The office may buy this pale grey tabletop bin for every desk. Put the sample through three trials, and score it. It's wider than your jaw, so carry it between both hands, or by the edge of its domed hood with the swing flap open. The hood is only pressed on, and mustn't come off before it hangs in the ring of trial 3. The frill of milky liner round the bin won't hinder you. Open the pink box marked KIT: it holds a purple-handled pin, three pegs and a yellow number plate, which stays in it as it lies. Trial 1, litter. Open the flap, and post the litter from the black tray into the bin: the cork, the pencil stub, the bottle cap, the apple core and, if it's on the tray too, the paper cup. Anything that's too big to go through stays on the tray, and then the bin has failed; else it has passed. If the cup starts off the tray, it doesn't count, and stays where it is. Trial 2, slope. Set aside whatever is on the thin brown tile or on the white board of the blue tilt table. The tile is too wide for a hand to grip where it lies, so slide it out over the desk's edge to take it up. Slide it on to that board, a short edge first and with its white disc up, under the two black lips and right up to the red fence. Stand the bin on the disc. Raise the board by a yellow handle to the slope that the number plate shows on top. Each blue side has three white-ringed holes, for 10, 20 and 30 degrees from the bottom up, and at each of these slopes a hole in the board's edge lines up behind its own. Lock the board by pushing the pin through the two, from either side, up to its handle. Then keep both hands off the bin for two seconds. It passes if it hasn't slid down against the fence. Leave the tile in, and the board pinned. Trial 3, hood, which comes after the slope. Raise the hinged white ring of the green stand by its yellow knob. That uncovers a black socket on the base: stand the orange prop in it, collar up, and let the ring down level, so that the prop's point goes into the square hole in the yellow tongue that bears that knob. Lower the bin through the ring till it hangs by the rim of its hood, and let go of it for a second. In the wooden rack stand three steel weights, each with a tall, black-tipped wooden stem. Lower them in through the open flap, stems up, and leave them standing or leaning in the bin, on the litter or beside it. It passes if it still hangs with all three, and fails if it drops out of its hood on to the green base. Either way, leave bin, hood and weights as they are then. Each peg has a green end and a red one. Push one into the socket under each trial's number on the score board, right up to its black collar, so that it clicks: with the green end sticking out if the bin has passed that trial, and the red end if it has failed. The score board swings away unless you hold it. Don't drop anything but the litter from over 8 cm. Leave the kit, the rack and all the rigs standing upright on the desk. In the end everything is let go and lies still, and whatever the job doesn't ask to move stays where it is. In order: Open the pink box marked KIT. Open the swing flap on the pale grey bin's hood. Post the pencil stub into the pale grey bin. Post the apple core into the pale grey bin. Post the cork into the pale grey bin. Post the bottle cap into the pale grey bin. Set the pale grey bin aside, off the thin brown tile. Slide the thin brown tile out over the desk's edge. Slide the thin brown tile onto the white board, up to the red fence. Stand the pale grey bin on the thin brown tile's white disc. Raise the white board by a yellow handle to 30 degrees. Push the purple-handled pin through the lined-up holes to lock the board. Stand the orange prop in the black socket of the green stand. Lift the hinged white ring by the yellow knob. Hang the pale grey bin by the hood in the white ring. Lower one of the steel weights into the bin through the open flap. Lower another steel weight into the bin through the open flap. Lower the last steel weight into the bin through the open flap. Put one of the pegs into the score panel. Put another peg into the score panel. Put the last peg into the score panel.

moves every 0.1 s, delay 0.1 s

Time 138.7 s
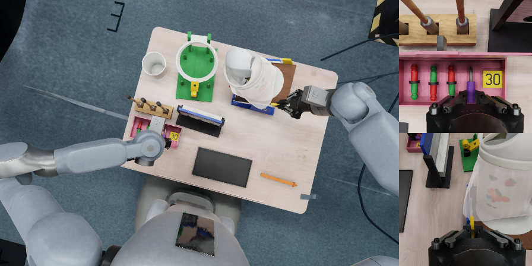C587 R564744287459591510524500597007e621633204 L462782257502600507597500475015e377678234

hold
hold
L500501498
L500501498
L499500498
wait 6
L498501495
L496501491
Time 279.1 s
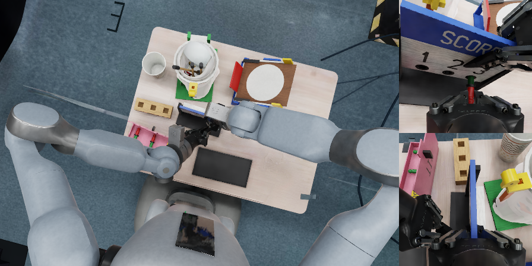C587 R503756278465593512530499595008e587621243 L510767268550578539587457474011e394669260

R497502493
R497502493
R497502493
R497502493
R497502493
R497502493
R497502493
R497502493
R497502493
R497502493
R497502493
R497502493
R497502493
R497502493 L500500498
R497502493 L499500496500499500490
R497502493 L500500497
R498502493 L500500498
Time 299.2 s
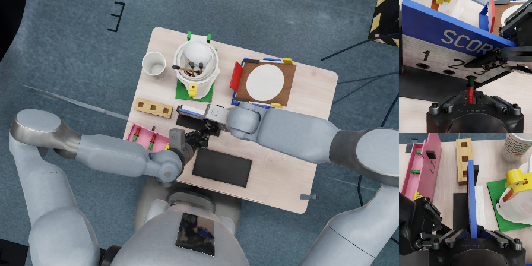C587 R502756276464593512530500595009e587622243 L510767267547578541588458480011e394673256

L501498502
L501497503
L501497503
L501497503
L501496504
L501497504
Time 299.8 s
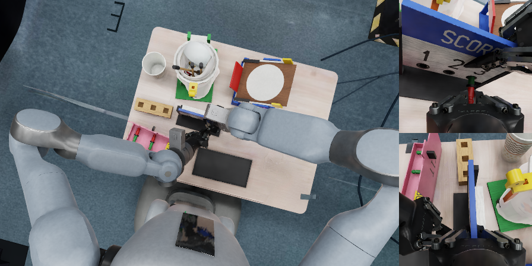C587 R502756276464593511530500595009e587622243 L510767267546579540589458481011e394673256

L502498505
L502499505
L502499506
L502499506
L502499505
L502499505
L502499505
L502499505
L502499505
L502499505
L502499505
L502499504
L502499504
L502499504
L502499504
L501499504
L501499504
L502499504
L502499504
L501499503502501500490
L501499502502502500490
L500500500502503499490
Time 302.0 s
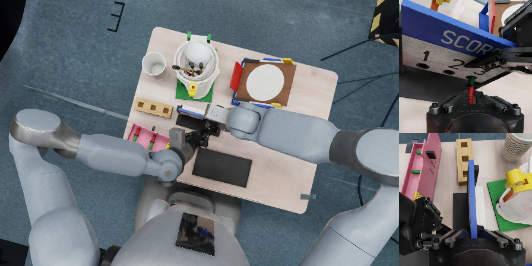C587 R502756276464593512530500595009e587622243 L510767267546579540589458480011e393673256

L500500500502503499490
L500500499502503499490
L500500498502504499490
hold
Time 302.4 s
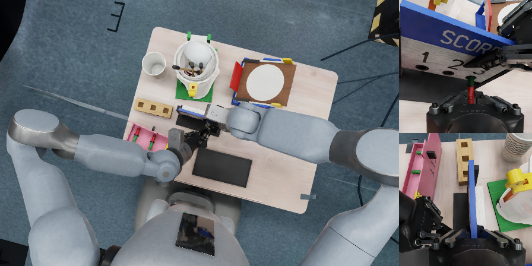C587 R502756276464593511530500595009e587622243 L510767267549577540587458475011e393673256

hold
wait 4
L501499501
L501499502
L500498502
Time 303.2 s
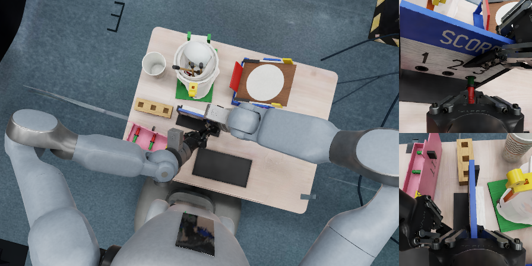C587 R502756276464593511530500595008e587622243 L509767266550577540587458473011e392672256

L500497502
L500497502
L500497502
L501498503
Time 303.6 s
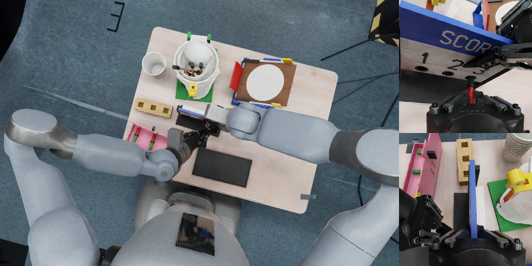C587 R502756276464593511530500595008e587622243 L509767266550577540587458473011e392672256

L502499503
L502500503
L502501503
L503501502
L503502502
L503503501
R499501498 L503503500
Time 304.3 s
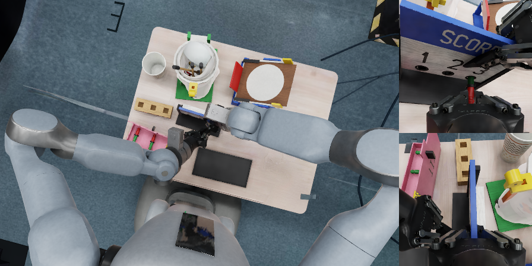C587 R502756277464593512530499595008e587622243 L510767267550577540587458473011e392672256

R499501498 L501502500
R498501497 L501500500
R498501497 L500499500
R498501497 L500499501
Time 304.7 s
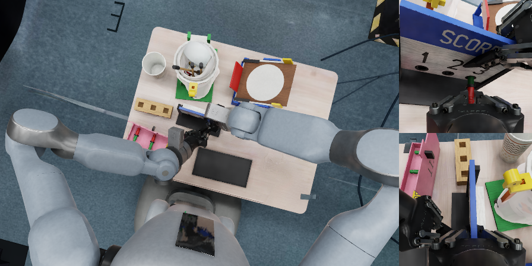C587 R502756277464593512530499595008e587622243 L510767268550577540587458473011e392672256

R498501497 L500499501
R499501497 L501499502
R499501498 L501499502
R499501498 L501499502
R499501498 L501499502
R499501498 L501499502
R499501498 L501499502
R499501498 L501499502
R499501498 L501499502
R499501498 L501499502
R499501498 L501499502
R499501498 L501499502
R499501498 L501499502
R499501498 L501499502
R499501498 L501499502
R499501498 L500498501
R499501498 L499498500
R499501498 L499497499
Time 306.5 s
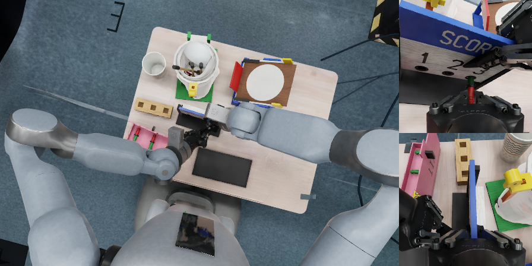C587 R502756277464593512530499595008e587622243 L510767267550577540587458473011e392672256

L499497499
L499496500
L500495502
L500495502
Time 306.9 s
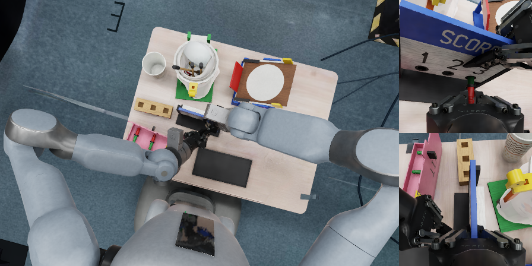C587 R502756276464593511530500596008e587622243 L509767266550577539587458473011e392671256

L500495503
L501495503
L501495504
L502495505
L502494506
L502494507
L502495507
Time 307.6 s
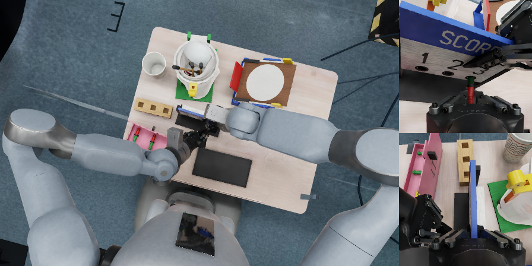C587 R501756276464592511530500596008e587622243 L509767266550578539587458473011e391671256

L503495508
L503495509
L503495509
L503495508
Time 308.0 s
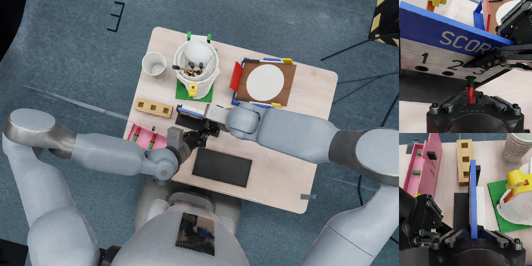C587 R501756276464592511530500595008e587622243 L509767266550578539587458473011e391671256

L503496507
L503496507
L502496506
R500500498 L502496506
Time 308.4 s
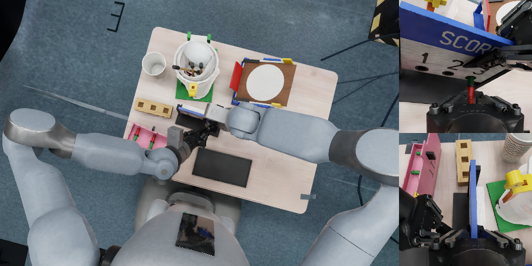C587 R502756277464592512530499595008e587622243 L509767267550578539587458473011e391671256

R500500498 L502496506
L502496505
L502496505
R500500498 L502496505
L502496505
L502496505
L501497505
R500501498 L501497504
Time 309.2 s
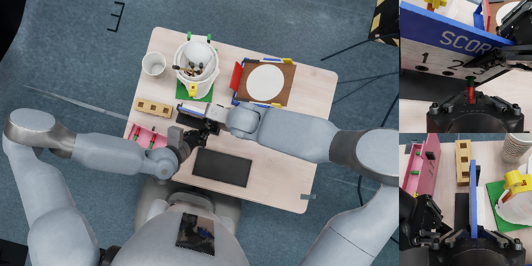C587 R502756277464592512530499595008e587622243 L509767267550578539587458473011e391671256

R500501498 L501498503
R500501498 L501498503
R500501498 L501498503
R500501497 L501498503
R500501497 L501498503
R500501497 L501498503
R499501497 L501498503
R499501497 L501498502
R499501497 L501498501
R500501496 L500499501
R500502496
R499502496
R499502496
R499502496
R500502496
R500502496 L501500500
R499502496
R499502496 L501501500
R500502496 L502502500
R499502495 L502502500
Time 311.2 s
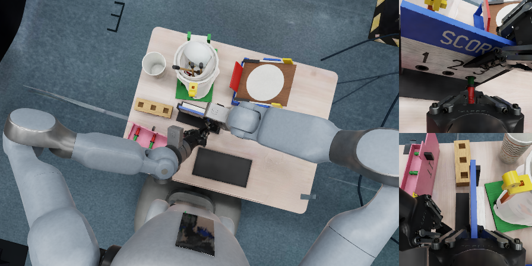C587 R502756278464592513530499595008e587621243 L509767268550577540587458474011e392671256

R499502495 L501502499
R498501494 L501503498
R498501494 L501503498
R498501494 L501503498
R497501494 L500503498
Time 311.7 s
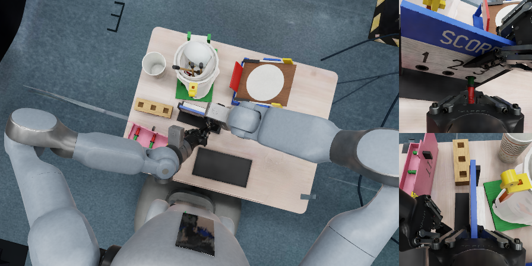C587 R502756278464592513530498595008e588621243 L510767269550577540587458474011e392671256

R497501494 L500504497
R497501493 L500504497
R496501493 L500504497
R496501493 L500504497
R496501493 L499505497
R496501493 L499505496
R495501493 L499505496
R495501492 L499505496
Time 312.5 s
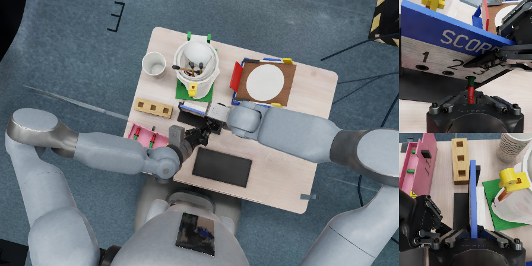C587 R503756279465593513531498595008e588621243 L511767269550576541586457473011e392672256

R495500492 L499505496
R495500492 L499505496
R495500492 L499505495
R494500492 L498505495
R494500492 L498505496
R494500492 L498505496
R494500492 L498505495
R494500492 L498505495
R494500492 L498505496
R494500492 L498505496
R494500492 L498505495
R494500492 L498505495
R494500492 L498505496
R494500492 L497505493
R494500492 L496505491498502502490
R494500492 L494505490498502502490
R494500492 L494504488498503501490
R495500493 L495505489498502501490
R496501495 L496505491
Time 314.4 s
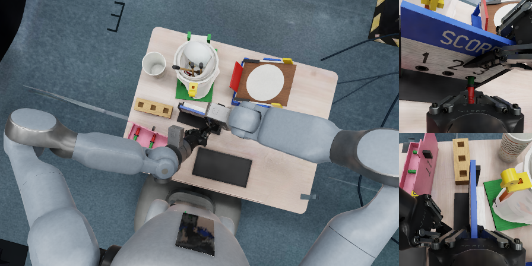C587 R503756278464593513530499595008e588621243 L510767268551576539586457472011e392671256

R497501496 L497505492
R497501496 L497505492
R497501496 L497505492
R497501496 L497505492
R498501496 L497505493
R498501496 L497505493
R498501497 L498504494
R498501497 L498504494
R498501497 L498504494
R498501497 L498504494
R498501497 L498504494
R498501497 L498504495
R498501497 L498504495
R498501497 L498503496
R498501497 L498503496
R498501497 L498503496
R498501497 L498503496
R498501497 L498503496
R498501497 L498503496
R498501497 L498503496
R498501497 L499503497
R498501497 L499502497
R498501497 L499502497
R498501497 L499502498
R498501497 L499502498
R498501497 L499502498
R498501497 L499502498
R498501497 L499502498
R498501497 L499502498
R498501497 L499502498
R498501497 L499502498
R499501499 L500502499
R499501500 L500502501
R500501501 L501502502
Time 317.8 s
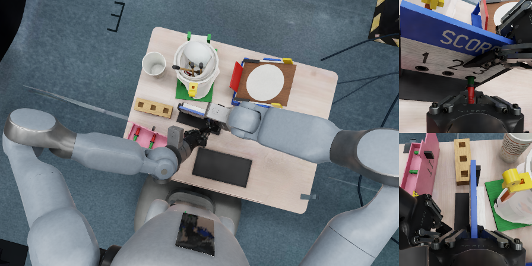C587 R502756277464593512530499595008e588621243 L510767268551577539586458472011e391671256

R501501503 L502502503
R501501502 L502501503
L501501502
hold
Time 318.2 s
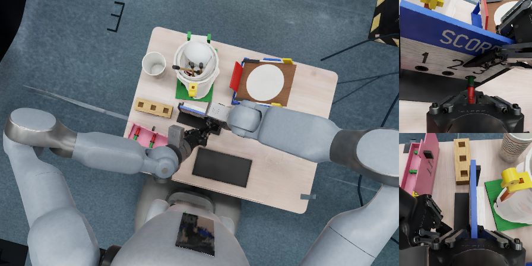C587 R503756278464593512530500595008e587622243 L510767268551577539586458472011e392671257

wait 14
L501500501500500500514
L501500501500500500505
hold
L500498506
L500498506
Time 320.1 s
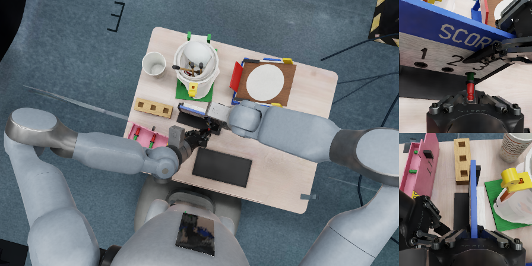C587 R503756278464593512530500595008e587622243 L510768266551578537586458471016e392671257

L500498506
L500498506
L500498506
L500498506
L500498506
L500498504
L500499503
L500499502
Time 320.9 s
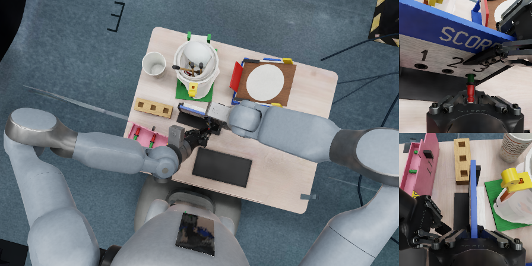C587 R503756278464593512530500595008e587622243 L510768267551578538586458472016e392671257

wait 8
L501499501
L501499502
hold
hold
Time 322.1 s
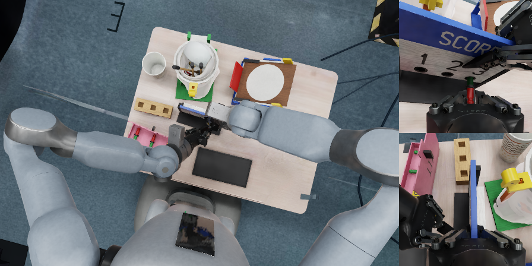C587 R503756278464593512530500595008e587622243 L511767268551577538586458471016e392671257

L500501499499500500484
L500501499499500500484
L500500500500500500490
L500500500500500500490
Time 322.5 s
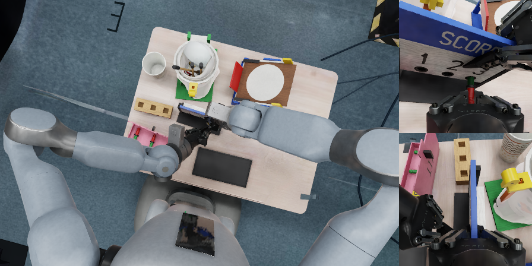C587 R503756278464593512530500595008e587622243 L510767268551577538586457472011e394671258

L500500500500500500490
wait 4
R499500499 L500500500502500507490
L500500501504499514490
R499500498 L501499502505499510490
R499500497 L501499502504500505490
R498500497 L501500502501501497490
